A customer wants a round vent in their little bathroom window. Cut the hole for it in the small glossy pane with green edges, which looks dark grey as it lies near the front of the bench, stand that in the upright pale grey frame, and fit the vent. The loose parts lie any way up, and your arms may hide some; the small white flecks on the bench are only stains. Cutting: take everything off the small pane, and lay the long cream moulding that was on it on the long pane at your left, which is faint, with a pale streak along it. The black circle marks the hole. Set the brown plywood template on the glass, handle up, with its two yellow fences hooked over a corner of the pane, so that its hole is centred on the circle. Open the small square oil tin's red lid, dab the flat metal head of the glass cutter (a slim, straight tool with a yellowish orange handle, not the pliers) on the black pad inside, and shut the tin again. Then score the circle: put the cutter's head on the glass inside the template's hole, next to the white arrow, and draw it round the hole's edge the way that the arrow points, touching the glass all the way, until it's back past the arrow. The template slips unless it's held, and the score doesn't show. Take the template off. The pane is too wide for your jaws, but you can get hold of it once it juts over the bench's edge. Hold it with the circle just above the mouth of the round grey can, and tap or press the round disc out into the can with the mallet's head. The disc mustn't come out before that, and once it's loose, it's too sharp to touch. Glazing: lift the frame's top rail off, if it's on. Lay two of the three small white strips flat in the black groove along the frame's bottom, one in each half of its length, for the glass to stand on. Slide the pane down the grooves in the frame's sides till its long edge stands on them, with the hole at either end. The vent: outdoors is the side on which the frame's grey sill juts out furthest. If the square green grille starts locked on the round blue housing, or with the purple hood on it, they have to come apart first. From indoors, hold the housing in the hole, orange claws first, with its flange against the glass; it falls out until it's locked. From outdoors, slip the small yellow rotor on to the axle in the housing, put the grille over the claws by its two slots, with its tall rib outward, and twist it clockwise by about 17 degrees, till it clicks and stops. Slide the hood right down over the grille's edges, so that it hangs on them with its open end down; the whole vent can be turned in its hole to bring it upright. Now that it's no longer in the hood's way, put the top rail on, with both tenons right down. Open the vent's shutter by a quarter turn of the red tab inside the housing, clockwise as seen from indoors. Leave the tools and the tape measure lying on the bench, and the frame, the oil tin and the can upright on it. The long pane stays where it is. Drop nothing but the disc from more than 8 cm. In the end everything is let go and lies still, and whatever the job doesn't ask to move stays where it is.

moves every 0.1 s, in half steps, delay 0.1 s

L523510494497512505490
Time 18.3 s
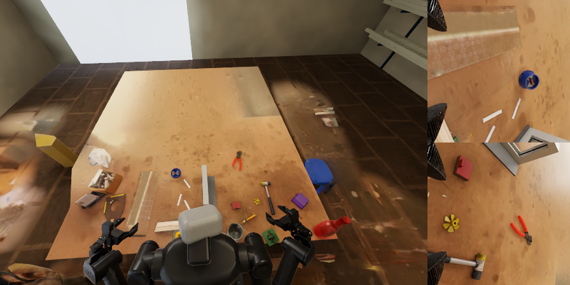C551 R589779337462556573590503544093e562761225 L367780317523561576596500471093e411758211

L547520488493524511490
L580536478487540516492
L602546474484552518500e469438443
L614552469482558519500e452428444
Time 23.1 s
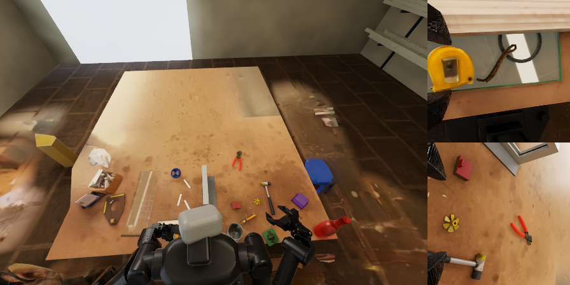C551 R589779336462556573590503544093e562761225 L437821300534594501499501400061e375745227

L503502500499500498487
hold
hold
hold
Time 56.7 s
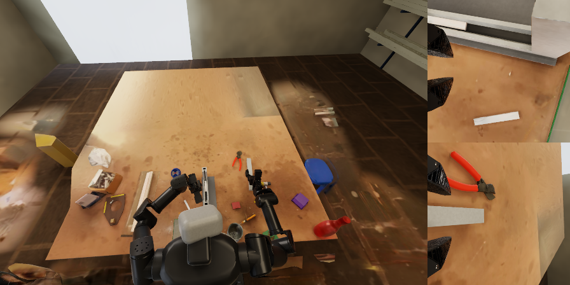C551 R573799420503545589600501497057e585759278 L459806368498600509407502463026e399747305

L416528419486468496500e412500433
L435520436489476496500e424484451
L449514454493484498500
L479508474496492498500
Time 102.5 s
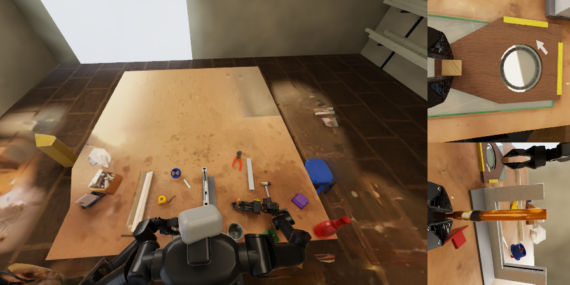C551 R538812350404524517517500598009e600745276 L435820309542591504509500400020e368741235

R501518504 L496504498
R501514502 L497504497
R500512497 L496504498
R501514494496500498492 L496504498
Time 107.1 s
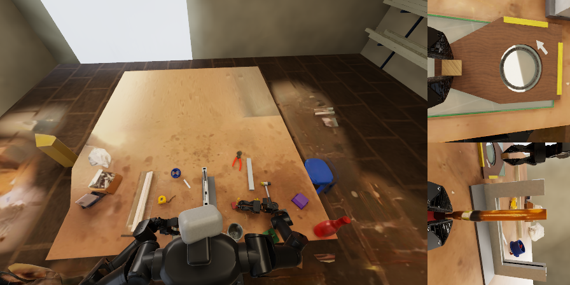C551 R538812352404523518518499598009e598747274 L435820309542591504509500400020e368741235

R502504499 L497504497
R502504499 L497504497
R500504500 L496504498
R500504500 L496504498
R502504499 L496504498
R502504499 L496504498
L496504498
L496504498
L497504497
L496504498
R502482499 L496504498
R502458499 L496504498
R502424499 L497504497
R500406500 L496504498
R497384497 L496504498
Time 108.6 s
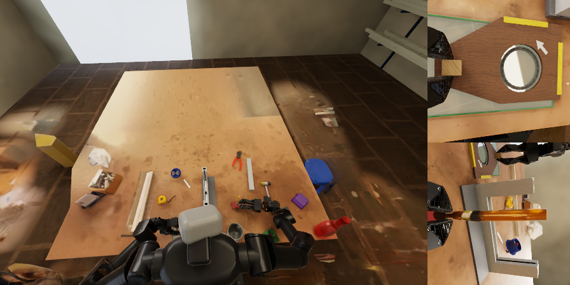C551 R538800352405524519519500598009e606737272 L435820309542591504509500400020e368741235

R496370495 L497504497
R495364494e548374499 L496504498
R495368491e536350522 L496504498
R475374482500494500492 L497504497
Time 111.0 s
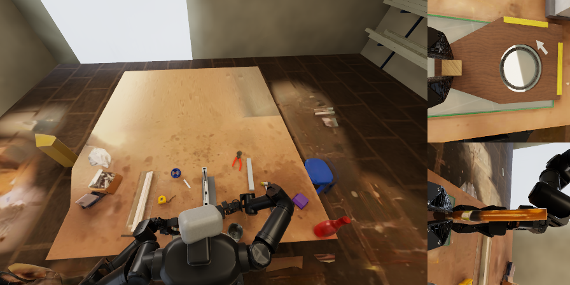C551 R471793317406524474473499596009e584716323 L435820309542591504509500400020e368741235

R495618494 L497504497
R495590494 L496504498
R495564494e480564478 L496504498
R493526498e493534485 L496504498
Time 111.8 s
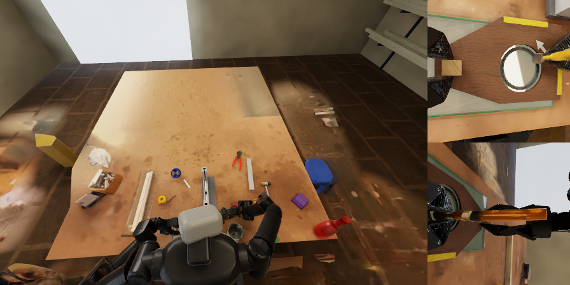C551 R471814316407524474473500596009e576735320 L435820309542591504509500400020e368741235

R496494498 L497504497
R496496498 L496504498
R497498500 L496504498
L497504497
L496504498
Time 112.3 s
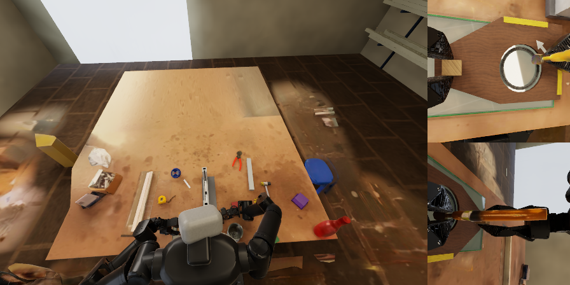C551 R470813316406523474473500596009e576735320 L435820309542591504509500400020e368741235

L496504498
L497504497
L497504497
R501506502499498498492 L496504498
R502512506499498496492 L496504498
R502514506 L496504498
R505512503 L496504498
R506512501500500497492 L497504497
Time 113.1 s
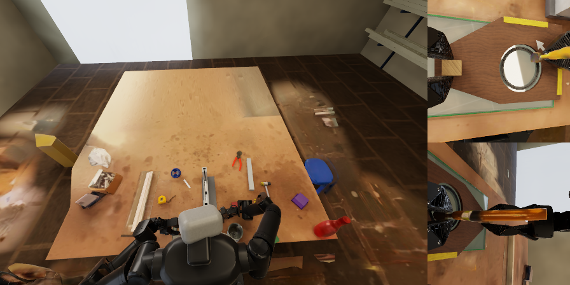C551 R470815317407525473472500596009e575735320 L435820309542591504509500400020e368741235

R504512499 L496504498
R504512499 L496504498
R504512499 L497504497
R504512499 L497504497
R506512498 L496504498
R506512498 L496504498
R506512498 L497504497
R506512498 L496504498
R506512498 L496504498
R506512498 L497504497
R506512498 L497504497
R506512498 L496504498
R506512498 L496504498
R506512498 L497504497
R504510499 L497504497
R506506501 L496504498
R504504502 L496504498
R504502502500500500492 L496504498
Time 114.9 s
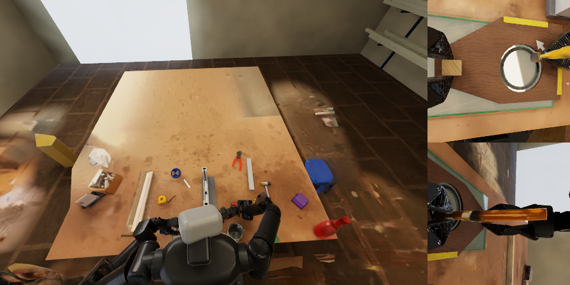C551 R470815317407525473472501596009e575735320 L435820309542591504509500400020e368741235

R496500508500506500492 L496504498
R489500514500512500492 L497504497
R483500514502510499492 L497504497
R480500511502510499492 L496504498
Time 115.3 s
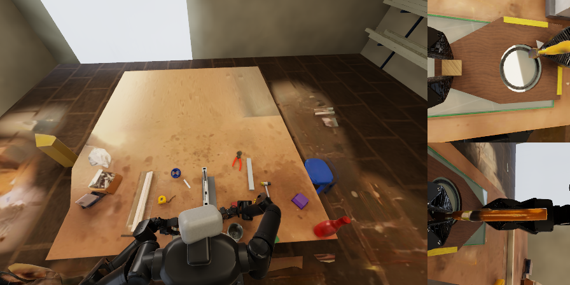C551 R468815319406525478478500597009e575735320 L435820309542591504509500400020e368741235

R478500508500508500492 L496504498
R478500505499506498492 L497504497
R476500502499506498492 L497504497
R475500497 L496504498
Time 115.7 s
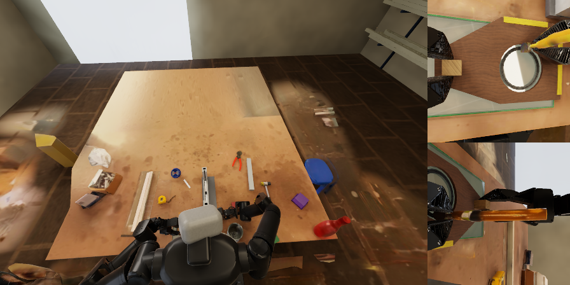C551 R464815321405525484483501599009e574736320 L435820309542591504509500400020e368741235

R477500493 L496504498
R477502490 L497504497
R479502486 L497504497
R480502485500498500492 L496504498
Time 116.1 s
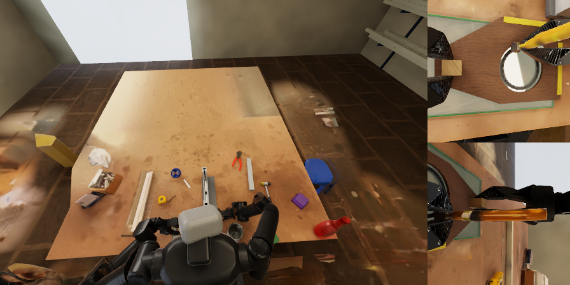C551 R459815319405525484483500599009e571736321 L435820309542591504509500400020e368741235

R483502483500494500492 L497504497
R484502480500492500492 L497504497
R487502477500490500492 L497504497
R490502475500490500492 L497504497
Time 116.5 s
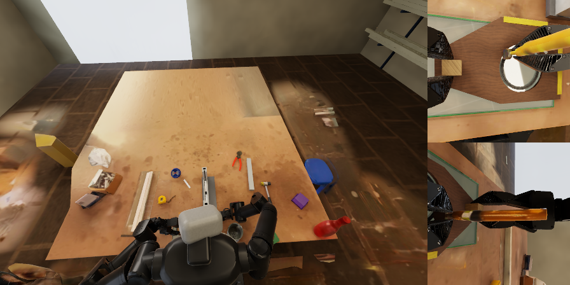C551 R456815316405525479479500598009e569737322 L435820309542591504509500400020e368741235

R494502474500488500492 L497504497
R497504471500486500492 L497504497
R501504473500486500492 L499504498
R506504472499486498492 L499504498
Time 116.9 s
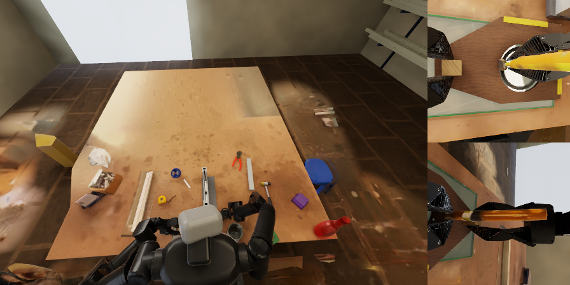C551 R455815311407524471470500595009e567737323 L435820309542591503509500400020e368741235

R509504472499486498492 L499504498
R512504477502486499492 L497504497
R518504478502486499492e505502496 L497504497
R520504476502484499492e506502495 L499504498
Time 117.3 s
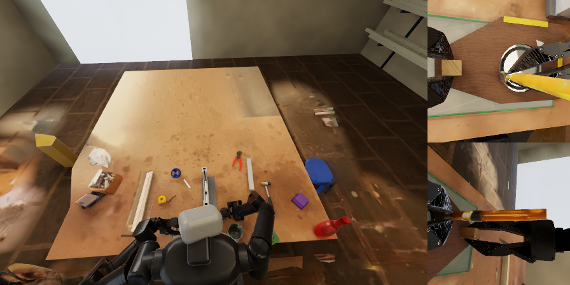C551 R456815306411525462461500592009e566738323 L435820309542591503509500400020e368741235

R520504481500488500492 L499504498
R523504481499488498492 L499504498
R526504484499488498492 L499504498
R528504487500490500492 L499504498
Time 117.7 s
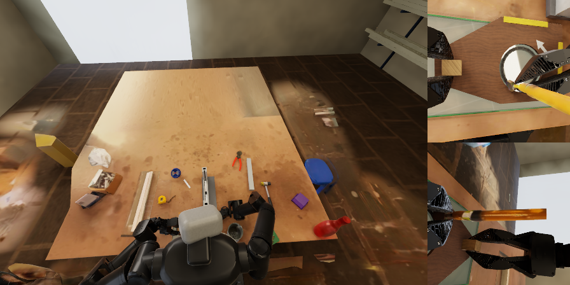C551 R460815303414525455453500588009e567738323 L435820309542591503509500400020e368741235

R529504492500492500492 L499504498
R529504494499494498492 L499504498
R529504497 L499504498
R528504500 L499504498
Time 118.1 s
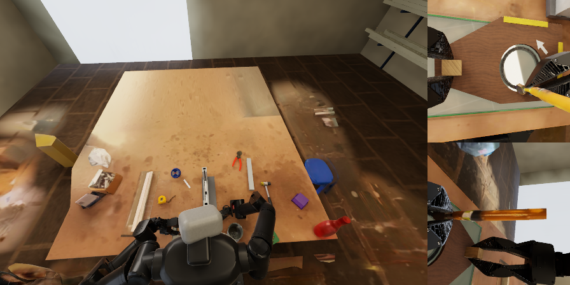C551 R465815303416524452450500587009e568738322 L435820309542591503509500400020e368741235

R528504506 L499504498
R528504509 L499504498
R526504513502502499492 L499504498
R523502515502506499492 L499504498
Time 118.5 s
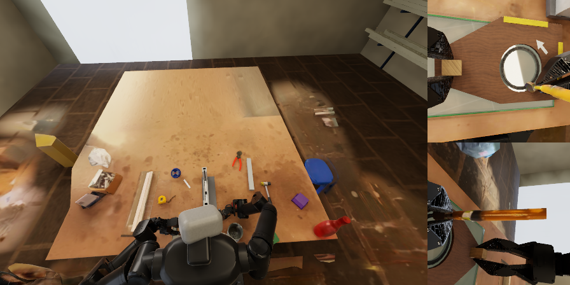C551 R469815305416524452451500587009e570737321 L435820309542591503509500400020e368741235

R519502518500508497492 L499504498
R518502519500508497492 L499504498
R513502523500510500492 L499504498
R510502525500512500492 L499504498
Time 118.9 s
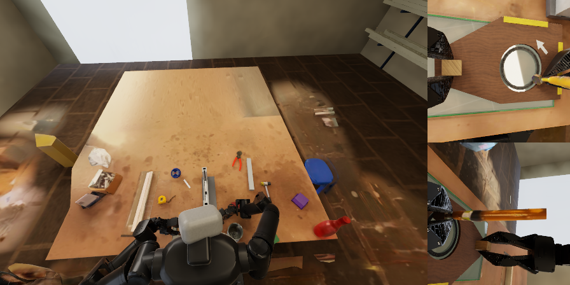C551 R472815309413525457456500590009e573736320 L435820309542591503509500400020e368741235

R506502526500514500492 L499504498
R501500527499514498492 L499504498
R497500525499514498492 L499504498
R494500528502514499492 L499504498
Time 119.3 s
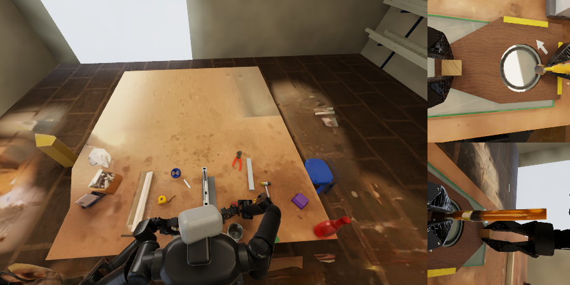C551 R472815313409525465465501594009e575736319 L435820309542591503509500400020e368741235

R491500528502514499492 L499504498
R489500524500514500492 L499504498
R486500521500514500492e509504492 L499504498
R483500517500514500492 L499504498
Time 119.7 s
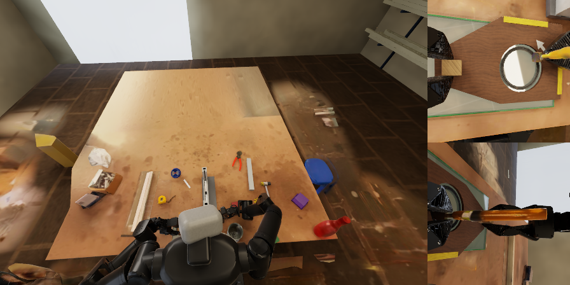C551 R470815318406525475474500597009e576736319 L435820309542591503509500400020e368741235

R482500512500512500492 L499504498
R479500509500508500492 L499504498
R478500505500506500492 L499504498
R476500502500506500492 L499504498
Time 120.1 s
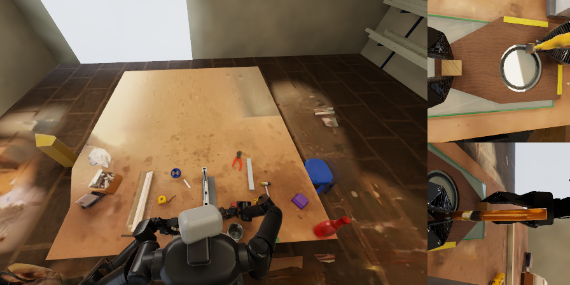C551 R465815321405525482481500598009e576737318 L435820309542591503509500400020e368741235

R486500499 L499504498
R496500498 L499504498
L499504498
L499504498
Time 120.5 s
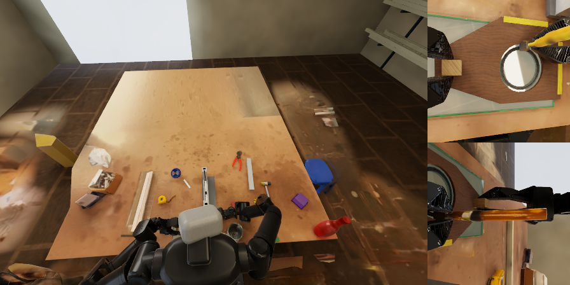C551 R464815321405525483483500599009e577735319 L435820309542591503509500400020e368741235

L499504498
L499504498
L499504498
L499504498
L499504498
L499504498
L499504498
L499504498
L499504498
R499478498 L499504498
R499454498 L499504498
R522440508506498488492 L500500500
R545444515511494476492 L503496500
R574464525519492464492 L503496500
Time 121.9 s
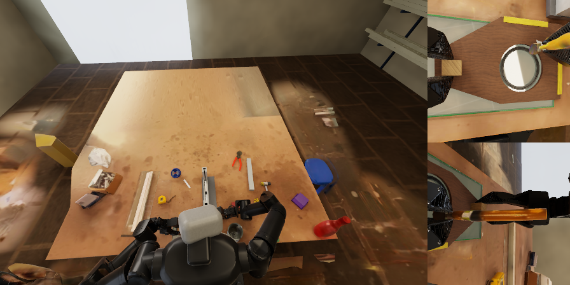C551 R469808320408536482481500598009e583723320 L435820309542591503509499400020e368741235

R593488525525488451492
R600496525524486447492 L505492503
R595492526525486449492e533400481 L508486507
R598496526525488449492e523416481 L509468508
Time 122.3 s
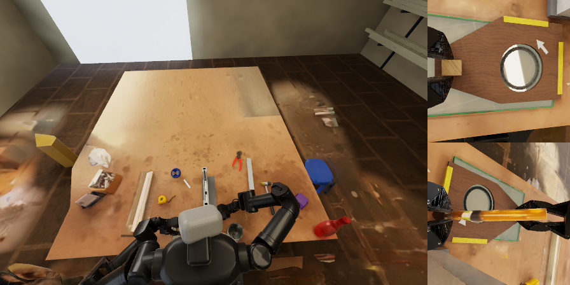C551 R491810325433572483469494595009e591700320 L435820308541591502510498400020e368741236

R594494524524488450492 L512452508
R594496521524486447492 L493444511506494498490
R594498521524484447492 L475444510506488498490
R595500518522484448492 L428462507504468499490
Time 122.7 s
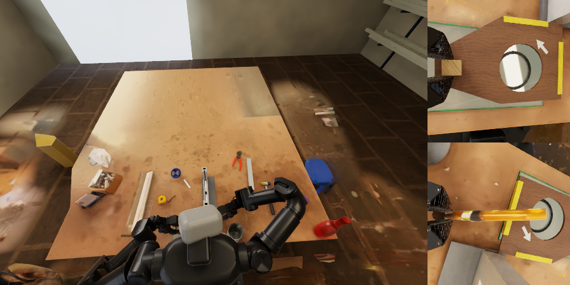C551 R513811329468595493458492590009e588686321 L433811309541591505514499401020e369739232

R598502519521486447492e446464529 L393478505503454497490
R596504517523486445492e437482536 L372486504503446500490
R589504515522486448492 L368488502501444502490
R569522506516488459492 L370486502503444500490
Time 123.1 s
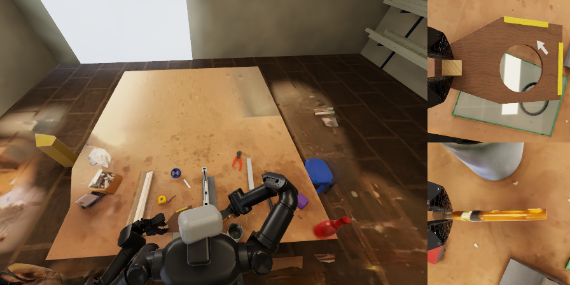C551 R536812335509599510447497585009e577681327 L409808310537591520548500412020e376738216

R548536502509490470492 L369486503503444500490
R523542497503496485492 L370486502503446500490
R502542496 L370486505506446501490
R497530497 L370488508506446501490
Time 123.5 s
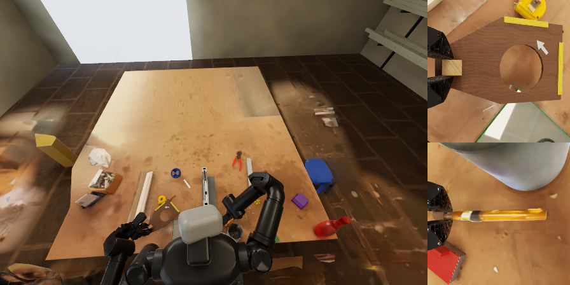C551 R542820335522596514444501583009e567687333 L383806309526591533578500438020e384741209

R497520500 L369492506503444500490
R498510501 L370496508504446502490
R498504501 L373500508506446501490
L374504507506446501490
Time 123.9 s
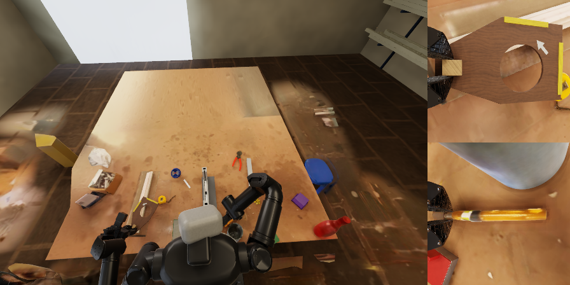C551 R542822335522596514444501583009e566690334 L355807309511590541597501474020e386747213

L373506508506446501490
L373508508503448500490
L368508509503448500490
L371506512504448502490
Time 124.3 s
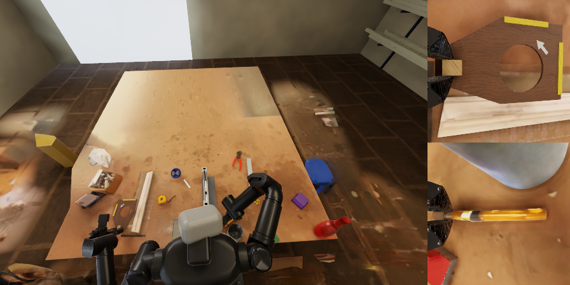C551 R542822335522597514444501583009e566690334 L329810309494590543599500513020e384753224

L375508508504448502490
L416524511506466501490
L452538511506482501490
L485540507503492500490
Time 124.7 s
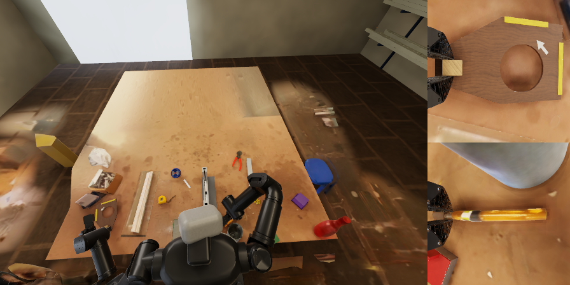C551 R542822335522597514444500583009e566690334 L310815309482589541592501539020e382756236

L498532507
L502520509
L499514506
L498504507
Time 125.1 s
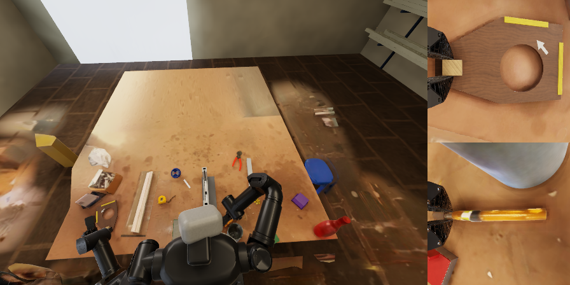C551 R542822335522597514444500583009e566690334 L310821309482590541592501540020e384758238

L499500506
R500500500500500500520 L501496507501502502520
R500500500500500500520 L499496506501502502520
R500500500500500500517 L499496506501502502516
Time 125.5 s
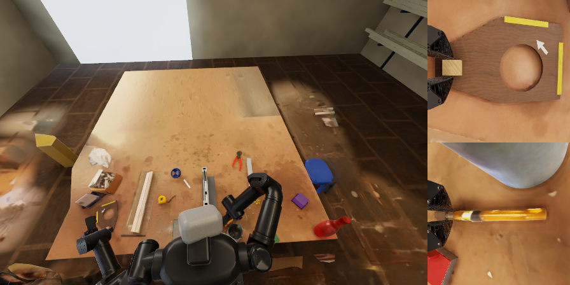C551 R542822335522597514444500583021e566690334 L310821309482590541592501540033e384759238

R500500500500500500507 L498496507501502502506
L498498504
hold
hold
